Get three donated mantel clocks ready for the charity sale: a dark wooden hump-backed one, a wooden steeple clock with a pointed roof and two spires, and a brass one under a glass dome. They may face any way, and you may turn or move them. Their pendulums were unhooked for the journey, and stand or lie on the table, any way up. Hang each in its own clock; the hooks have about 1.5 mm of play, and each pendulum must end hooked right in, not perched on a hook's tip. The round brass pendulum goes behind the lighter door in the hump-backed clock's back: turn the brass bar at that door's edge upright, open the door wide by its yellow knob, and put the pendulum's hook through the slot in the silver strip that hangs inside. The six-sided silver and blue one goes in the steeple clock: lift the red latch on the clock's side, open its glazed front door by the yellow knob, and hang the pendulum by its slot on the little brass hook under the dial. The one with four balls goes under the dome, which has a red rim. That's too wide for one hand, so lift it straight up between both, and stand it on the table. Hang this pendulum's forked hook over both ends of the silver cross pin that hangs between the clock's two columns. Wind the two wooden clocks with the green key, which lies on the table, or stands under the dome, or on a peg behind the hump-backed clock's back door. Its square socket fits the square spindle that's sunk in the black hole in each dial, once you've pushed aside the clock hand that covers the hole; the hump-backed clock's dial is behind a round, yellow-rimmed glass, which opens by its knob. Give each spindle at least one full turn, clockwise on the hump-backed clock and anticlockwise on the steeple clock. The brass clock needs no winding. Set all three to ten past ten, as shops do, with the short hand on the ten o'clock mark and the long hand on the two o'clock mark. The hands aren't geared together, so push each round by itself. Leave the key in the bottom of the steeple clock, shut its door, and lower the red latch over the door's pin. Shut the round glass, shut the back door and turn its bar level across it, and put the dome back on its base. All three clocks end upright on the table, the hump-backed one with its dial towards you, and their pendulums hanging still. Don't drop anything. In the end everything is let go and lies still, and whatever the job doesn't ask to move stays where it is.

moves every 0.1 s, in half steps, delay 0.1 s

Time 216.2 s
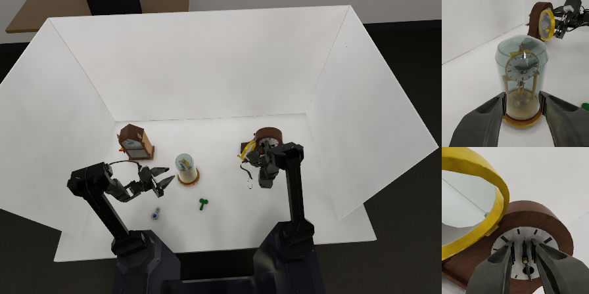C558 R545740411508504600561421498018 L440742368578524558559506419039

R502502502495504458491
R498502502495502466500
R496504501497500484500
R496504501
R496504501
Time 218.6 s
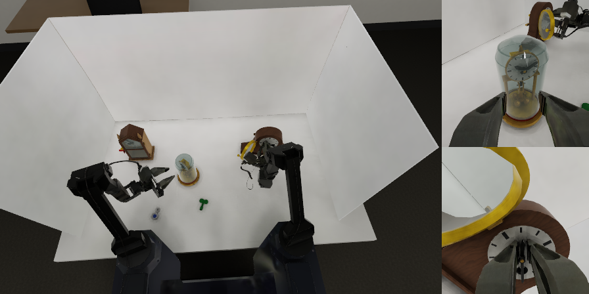C558 R545740411509504599545411499007 L440742368578524558559506419039

hold
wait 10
R500500500500502500506
R500500500500502500506
hold
hold
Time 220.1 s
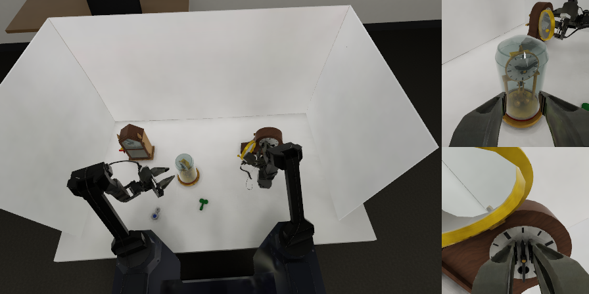C558 R545741411510504599545411499012 L440742368578524558559506419039

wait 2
R500500486
R497500468
R503506457
R510512452
R526518459
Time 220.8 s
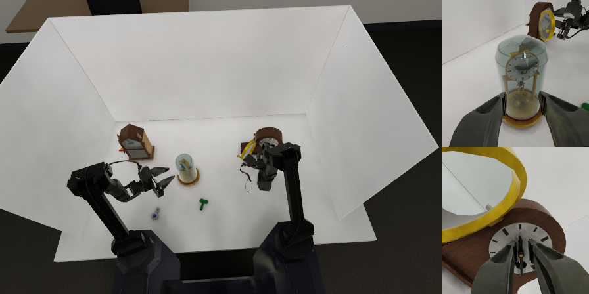C558 R545740408511502599545411497012 L440742368578524558559506419039

R535522466
R536522474
R525516480
R519516481
R517516481
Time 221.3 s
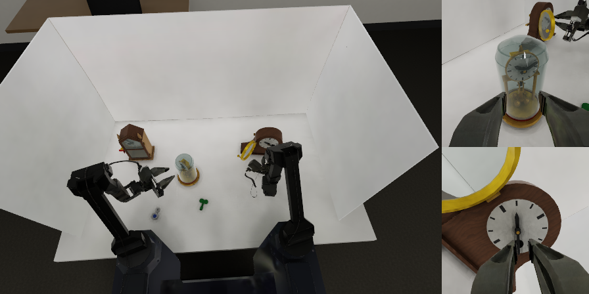C558 R551743403511502599545411497012 L440742368578524558559506419039

R519514483
R519514483
R517514481
R515514481
R516514483
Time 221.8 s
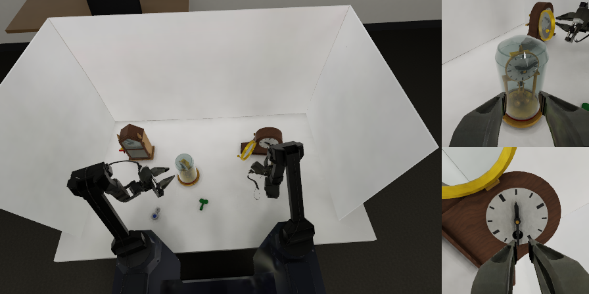C558 R554745402510502599545411497012 L440742368578524558559506419039

R510510484
R506508487
R504506489
R502506489
R504506489
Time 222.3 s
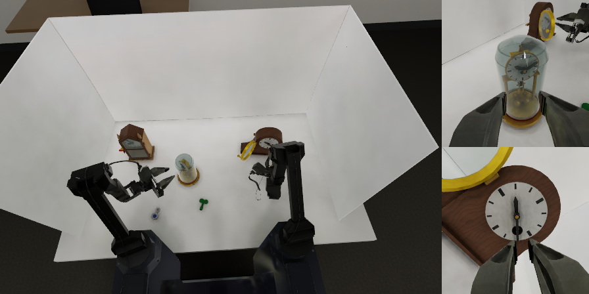C558 R555746401510502599545411497012 L440742368578524558559506419039

R503506491
R501504494
R501504496
hold
hold
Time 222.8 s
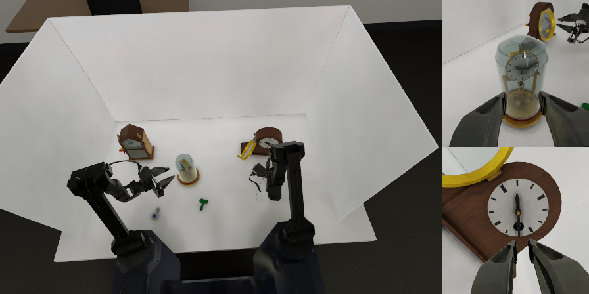C558 R556746400510503599545411498012 L440742368578524558559506419039

hold
R508506515500500502500
R516512526
R518510525
R509504529
R503498532
R499498531
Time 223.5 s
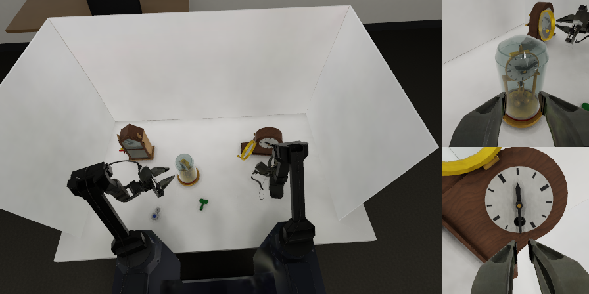C558 R558749403511505599547412499012 L440742368578524558559506419039

R501496528
R502494526
R500492524
R500492524
R500490526
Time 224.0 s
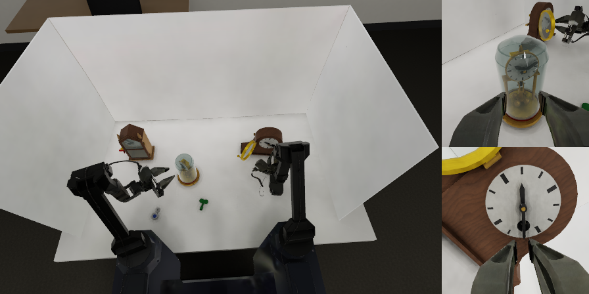C558 R559750406510506599547412500012 L440742368578524558559506419039

R500490522
R499490518
R498486514
R500488512
R500488512
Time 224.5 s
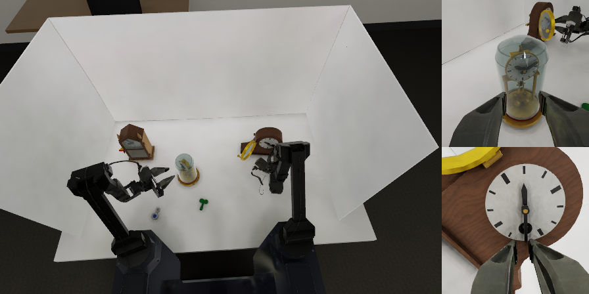C558 R559750408510506599547412500012 L440742368578524558559506419039

R500488512
R497488509
R499490506
R499492504
R500494502
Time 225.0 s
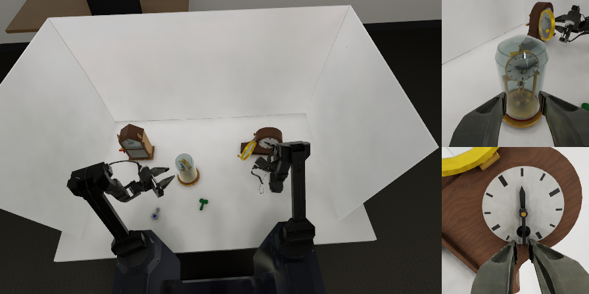C558 R559749409510505599546411499012 L440742368578524558559506419039

hold
hold
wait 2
R502492502497500480500
R505482503496500460500
R504480501493500444500
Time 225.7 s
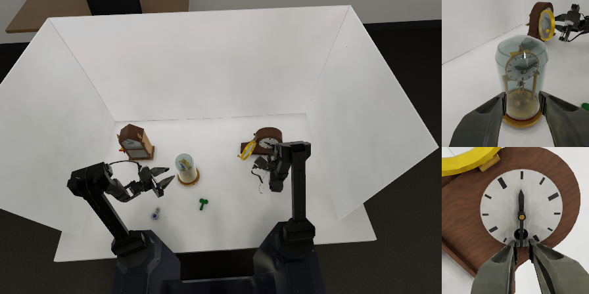C558 R559748410510504599539408500012 L440742368578524558559506419039

R506478497492500437500
R505478495491500435500
R505480495491500435500
R501482494489500435500
R501480494489500433500
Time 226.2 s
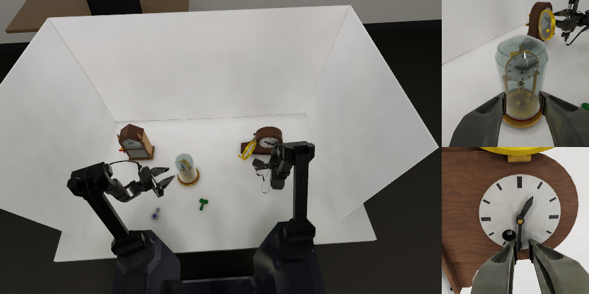C558 R560744411511503599488401504012 L440742368578524558559506419039

R497482494489500433500
R495482495491500435500
R493490495494500461500
R493498493495500485500
R495502495
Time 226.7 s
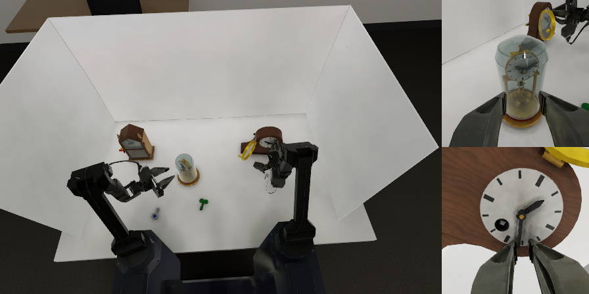C558 R561741411512503599447416509012 L440742368578524558559506419039

R495504495
R495504495
R495504493
R497504494
R497504496
hold
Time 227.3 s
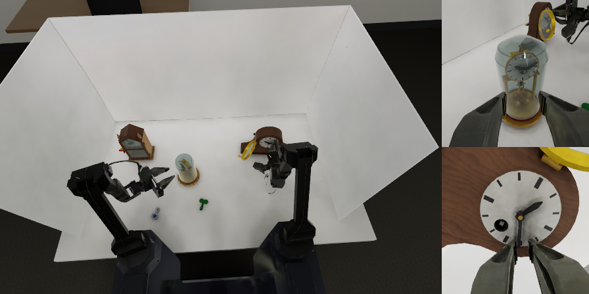C558 R560741410512503599446416509012 L440742368578524558559506419039

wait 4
R502502500500500500495
R500502500500500500495
hold
hold
hold
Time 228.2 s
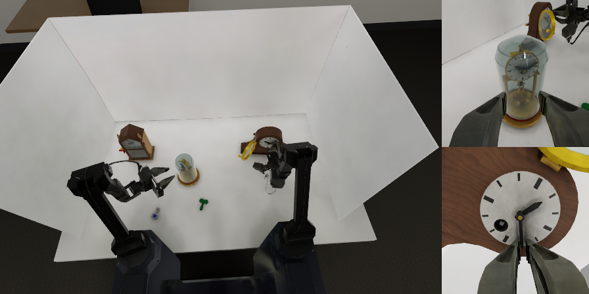C558 R560741410512503599446416509005 L440742368578524558559506419039

hold
R500502500500500500509
R500502500500500500509
R500502500500500500505
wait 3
R500500488
R498502476
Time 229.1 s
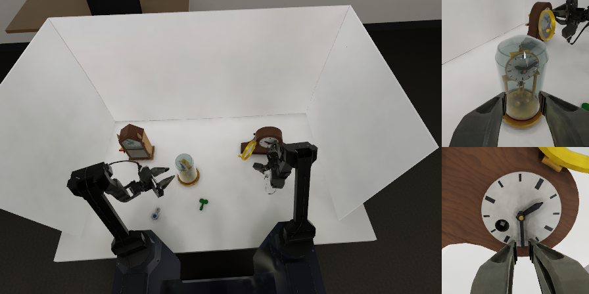C558 R560741410512503599446416509013 L440742368578524558559506419039

R497500468
R495500468
R496502474
R495502481
R495504483500498500500
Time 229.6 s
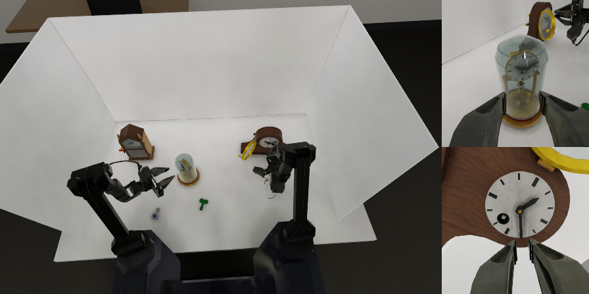C558 R559741405512503599446417509013 L440742368578524558559506419039

R493504481
R493506481498496502500
R491504481
R496504487
R497502492
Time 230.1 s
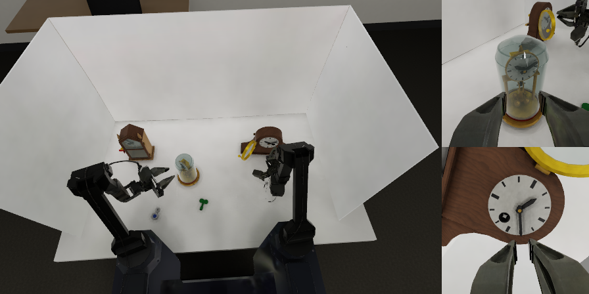C558 R558742401510503599446417508013 L440742368578524558559506419039

R497504496
R499504496
hold
hold
hold
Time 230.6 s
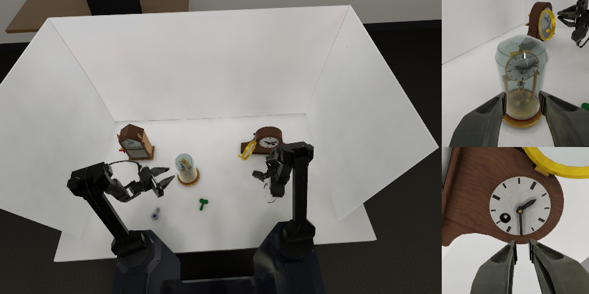C558 R558742400510503599446416508013 L440742368578524558559506419039

hold
L504486487496492513500
L506472475492484524500
L507462466493478532500
L504466465496476535500
L493468471502472536500
L486468474506470538500
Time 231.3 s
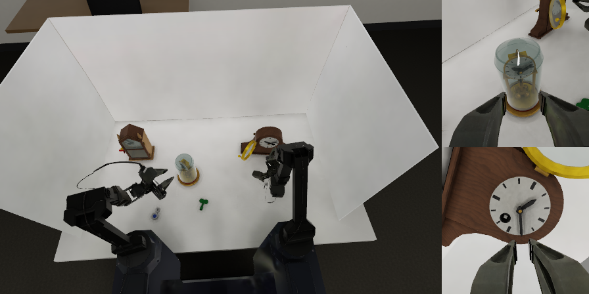C558 R558742400510504599446416508013 L439735363562540567568516428039

L479458483512468539500
L474450490514468538500
L479442495511472533500
L486436500509474529500
L506436499500482522495
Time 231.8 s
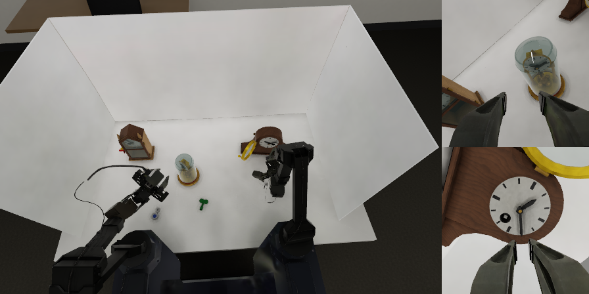C558 R558742400510504599446416508013 L434725360532547582573543447039

L528434499490490516495
L556444493474502512495
L547464492475506508500
L568472483464508502500
L595480472450514502500
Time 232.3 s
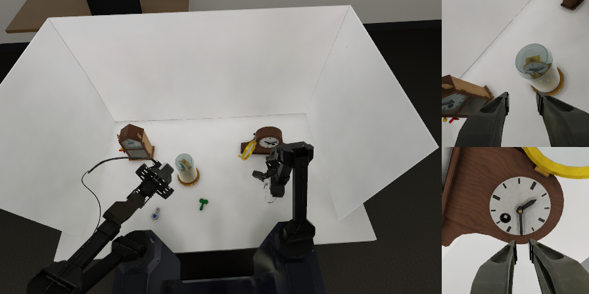C558 R558742400510504599446416508013 L440714357523559577569546444032

L621490460437522508500
L622510456429520510500
L617524457427514512500
L601546463425502514500
L591560471428494516500
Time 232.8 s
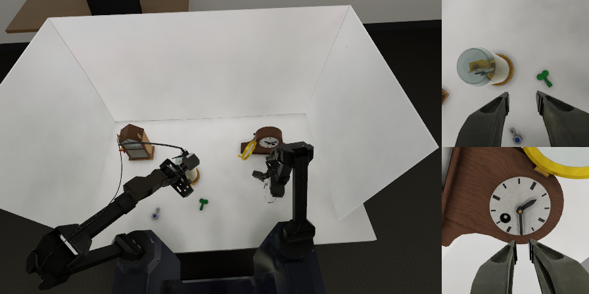C558 R558742400510504599446416508013 L462716347524590536559516421032

L573576478431482521500
L562586484435476525500
L541594491442468528500
L528598496446464529500
L512598498453462532500
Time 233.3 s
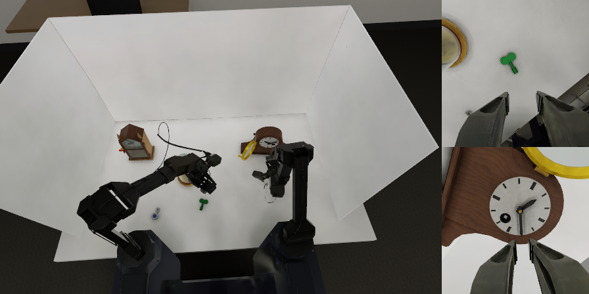C558 R558742400510504599446416508013 L474734342505599489573489432032

L500596500458460531500
L488584502466462530500
L483572505474466527500
L482566503478468526500
L480564499478470526500
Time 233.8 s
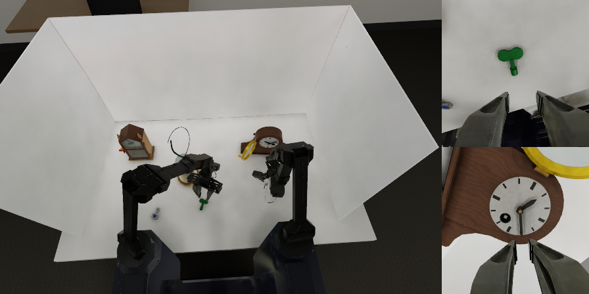C558 R558742400510504599446416508013 L474753339489591460591492458032

L486540502484480517500
L495514505493492507500
L501498508
L501496508
L503494508
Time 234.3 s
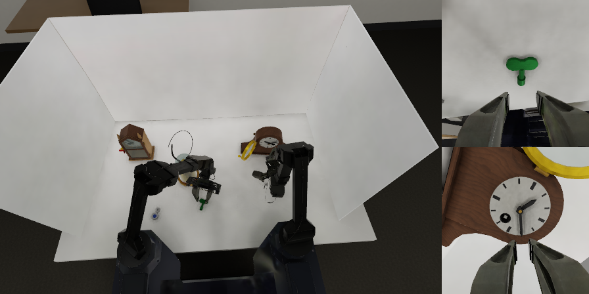C558 R558742400510504599446416508013 L472760339485586451595498468032

L503496508
L501496506
L501496504
hold
hold
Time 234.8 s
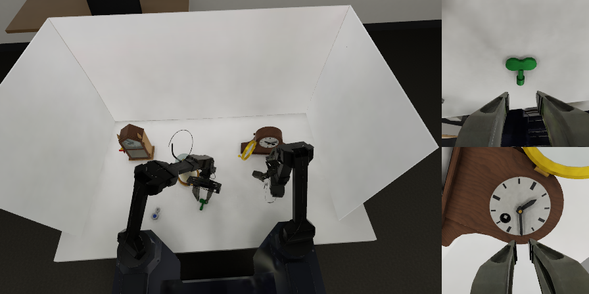C558 R558742400510504599446416508013 L472759339485586451595498468032

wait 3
L500504498
L499510496
L499514492
L496518488500498500500
L495520485
L493520485
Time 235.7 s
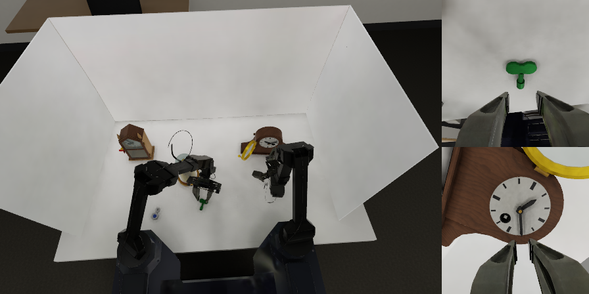C558 R558742400510504599446416508013 L472761340487587453595498469032

L493520483
L495522481
L495518483
L495518481
L497518480
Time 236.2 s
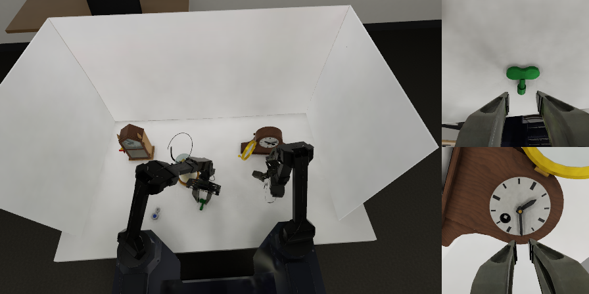C558 R558742400510504599446416508013 L472764339487587453595498470032

L497518480
L496518478
L495520479
L497518480
L496518478
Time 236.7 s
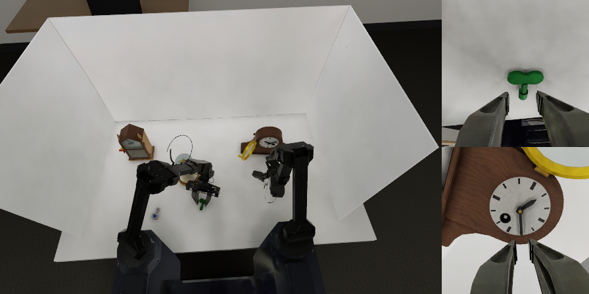C558 R558742400510504599446416508013 L471766338487587453596498471032

L496518478
L498518478
L498518478
L496518476
L496516476
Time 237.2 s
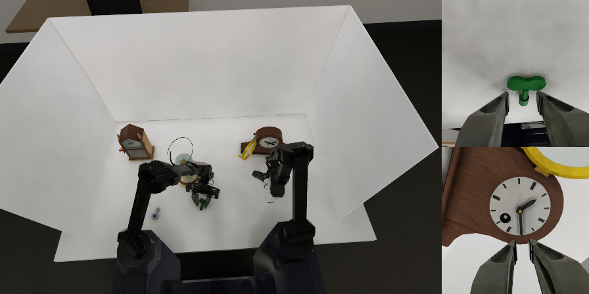C558 R558742400510504599446416508013 L471769336488587453596498472032

L497512480496504501473
L500500500500500500473
L500500500500500500485
L500500498500500500494
L500500498500502500494
